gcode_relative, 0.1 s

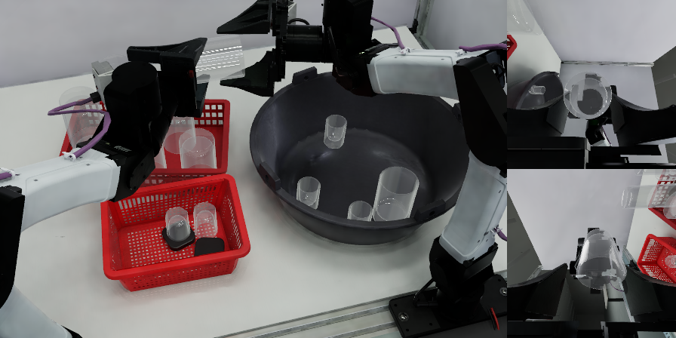R 340 -24 310, 33 94 -1, -2 0 -100, 91. L 350 19 296, 91 -42 -2, 3 2 100, 65. Camera -434 140 885, 67 -18 -72, -26 -97 0

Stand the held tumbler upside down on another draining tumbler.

T1 G91 G1 X-1.5 Y-10.2 Z-2.5 A-0.8 B0.3 C-0.1 S90.5
T2 G91 G1 X-0.1 Y5.2 Z2.5 A0.3 B0.2 C-0.2 S24.0
